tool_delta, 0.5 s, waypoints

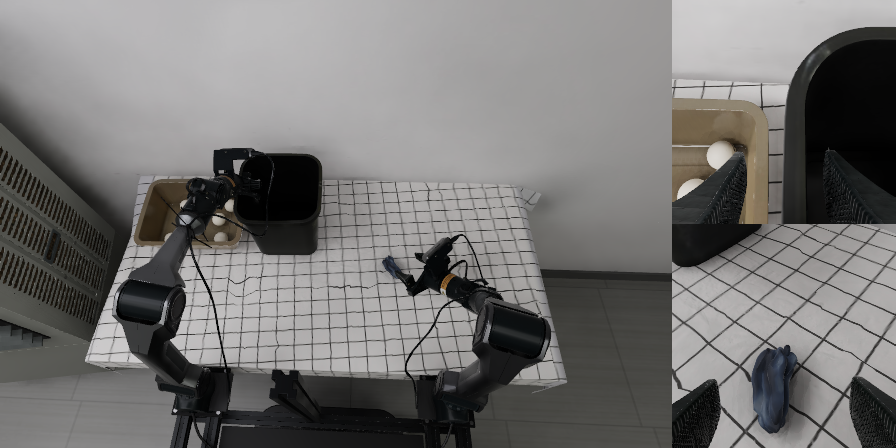R 190 943 411, -56 56 62, 74 0 67, 71. L -262 812 598, 3 74 67, 100 -4 0, 41. Camera 1026, -1 87 50, 100 1 0

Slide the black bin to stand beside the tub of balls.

R501500500500500501502 L511502490499502500502
